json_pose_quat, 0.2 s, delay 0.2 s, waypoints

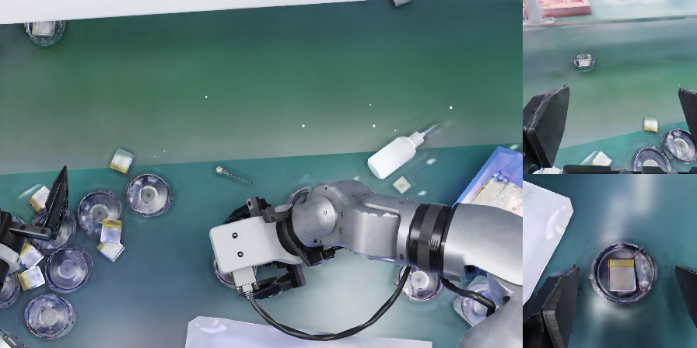R 209 4 31, -14 60 -79, 97 23 0, 69. L 300 215 148, 92 -25 -30, -25 -97 5, 80. Camera 101 -16 952, 22 -1 -98, -6 -100 0
{"right": {"position": [0.209, 0.004, 0.031], "rotation": [0.255, -0.586, -0.743, -0.200], "gripper": 0.069}, "left": {"position": [0.300, 0.215, 0.148], "rotation": [0.093, 0.802, -0.085, 0.584], "gripper": 0.080}}

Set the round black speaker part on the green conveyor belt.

{"right": {"position": [0.208, 0.006, 0.019], "rotation": [0.261, -0.583, -0.743, -0.198], "gripper": 0.070}}
